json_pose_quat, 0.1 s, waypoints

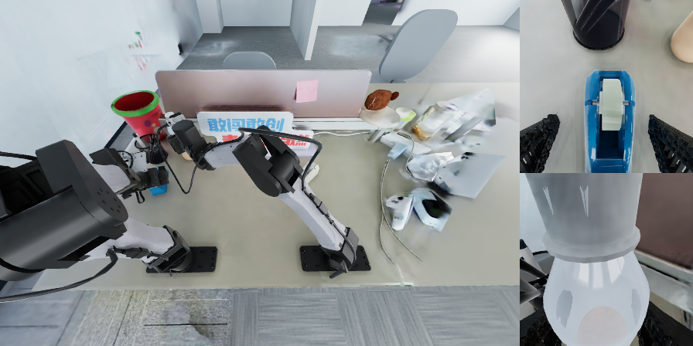R 432 315 132, 75 63 -20, 64 -76 1, 60. L 280 408 40, 63 18 -76, 28 -96 0, 93. Camera -77 -4 558, 59 0 -81, -1 -100 0
{"right": {"position": [0.432, 0.315, 0.132], "rotation": [0.213, -0.726, -0.269, -0.596], "gripper": 0.060}, "left": {"position": [0.280, 0.408, 0.040], "rotation": [0.049, -0.928, -0.132, -0.344], "gripper": 0.093}}

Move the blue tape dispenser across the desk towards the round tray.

{"right": {"position": [0.431, 0.314, 0.133], "rotation": [0.209, -0.728, -0.266, -0.596], "gripper": 0.021}, "left": {"position": [0.280, 0.405, 0.036], "rotation": [0.052, -0.926, -0.135, -0.348], "gripper": 0.094}}
